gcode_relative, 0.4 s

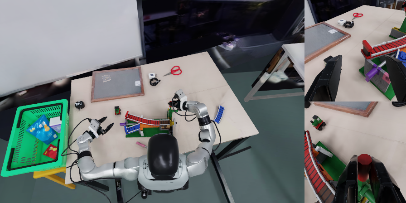R 390 -60 156, 47 69 -56, 63 -70 -33, 15. L 268 296 175, 74 -65 -18, -66 -75 1, 53. Camera -153 31 1095, 51 2 -86, -1 -100 -2

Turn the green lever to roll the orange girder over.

T1 G91 G1 X-6.0 Y0.3 Z3.2 A0.0 B-7.1 C0.0 S12.6
